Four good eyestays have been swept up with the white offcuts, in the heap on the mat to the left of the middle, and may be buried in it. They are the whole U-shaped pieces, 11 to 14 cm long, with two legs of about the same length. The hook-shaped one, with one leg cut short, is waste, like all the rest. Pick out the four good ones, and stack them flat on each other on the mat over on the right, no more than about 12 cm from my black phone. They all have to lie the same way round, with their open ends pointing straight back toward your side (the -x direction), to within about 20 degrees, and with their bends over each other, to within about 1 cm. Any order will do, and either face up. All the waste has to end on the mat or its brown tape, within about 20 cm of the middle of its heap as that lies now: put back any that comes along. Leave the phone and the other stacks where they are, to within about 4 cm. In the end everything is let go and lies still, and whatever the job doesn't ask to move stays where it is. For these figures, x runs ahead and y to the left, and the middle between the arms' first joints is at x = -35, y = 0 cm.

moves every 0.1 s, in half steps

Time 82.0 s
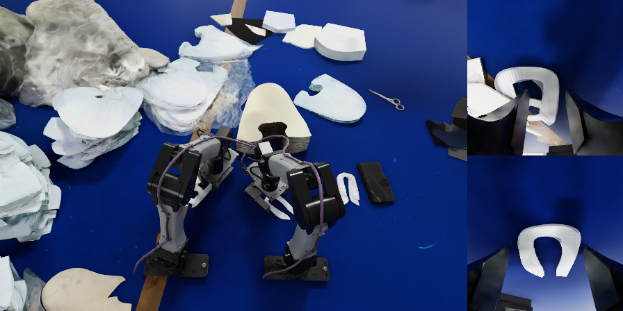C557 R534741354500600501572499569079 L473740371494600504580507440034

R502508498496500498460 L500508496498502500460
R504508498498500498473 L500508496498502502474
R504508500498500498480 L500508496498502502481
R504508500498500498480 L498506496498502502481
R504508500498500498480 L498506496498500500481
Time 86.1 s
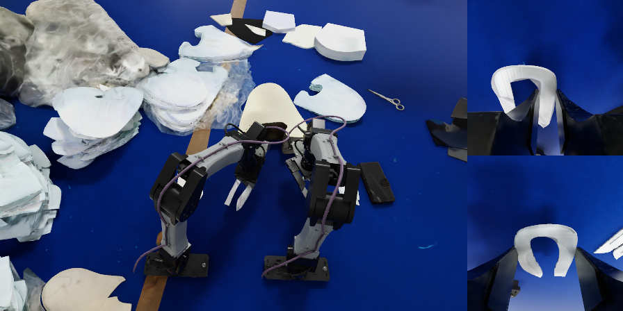C557 R567727365501600505593497536066 L515725364526596509588481456019

R633518527488538505490 L611564461473442540490
R631518527488538505490 L607568453475442542490
R629530524488540507490 L579570457477448541490
R627542522488540507490 L553570461481456539490
R601554515487534509490 L510570475486468535490
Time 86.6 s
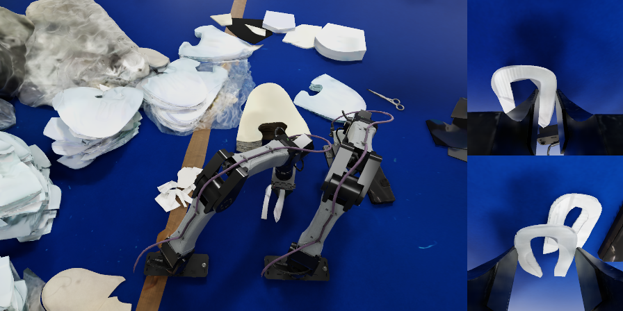C557 R597728375503600506600496508066 L540731357511599501597489480019

R576560505487530509490 L485572485490478529490
R532560494487520511490 L468562492494486524490
R505562490487512509490 L470550494497492520490
R491550487487506509490 L470548494497494520490
R491542489490504507490 L470548494497496520490
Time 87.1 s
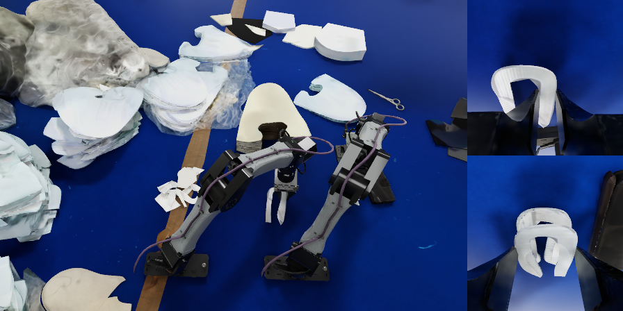C557 R605733376502600503600498499066 L541734357508600500599492487019

R491540489491504507490 L470548494497498520490
R491538489491504507490 L470548494497498520490
R491538491491504507490 L472544492495498518490
R491538489491504507490 L476532492495498514490
R493534491492504505490 L484516493497500508490
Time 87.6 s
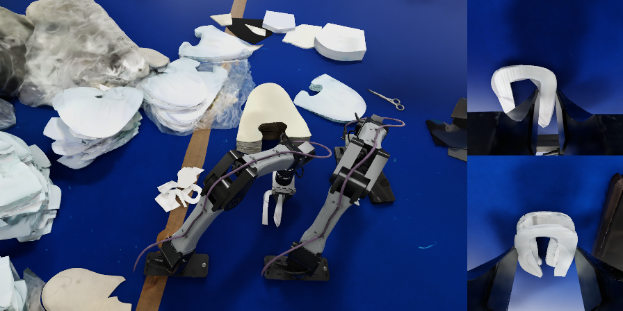C557 R604736376501600501600499498066 L538740356500600498599499488019

R494522494496502504490 L492502497
R496510496
R498504498 L500496500
L500496498
L502496498
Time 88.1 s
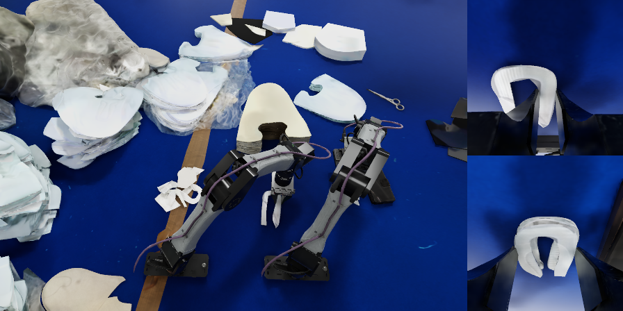C557 R603738375500600499600500497066 L537740356499600498599501488019

hold
L502496500
L502496500
L502496500
L502496500
hold
L502496500
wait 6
R500498500500500500514 L502498500500500498514
R500500500500500500513 L502498500500500498513
R500500500500500500511 L502498500500500498512
hold
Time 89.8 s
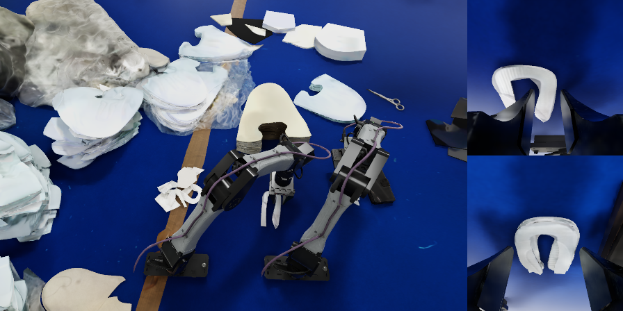C557 R603738375500600499600500497078 L537740356499600498599501488031

R496470498 L498468500
R492440497 L494438502500498498500
R465432490 L470410502500492498500
R441424486 L451386509504486496500
R401434476504502498509 L417404513504476494540
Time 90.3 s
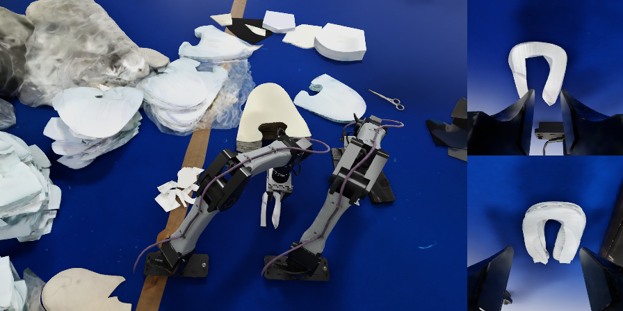C557 R600733373499600498600501496079 L532730356499600498600501491038

R366450467502500498509 L387440511502468496540
R350468466502500500506 L367480503498464502540
R355478473504504496500 L375498508500462500517
R363480479508506497500 L389500517506464496510
R365482481510508495500 L396494523511464491500
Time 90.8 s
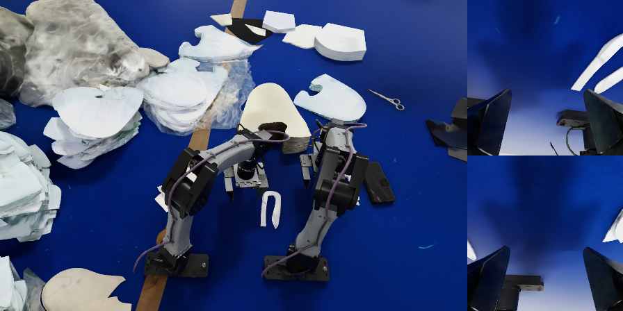C557 R570730363498600494600502501086 L503726354495600493599506514086

R363482481512510495500 L398480529515464489500
R361482481512510497500 L396470529515466491500
R361484479510512497500 L414466528512474493500
R361486477510512499500 L430470524510482495500
R383498480508514499500 L461482511506492496500
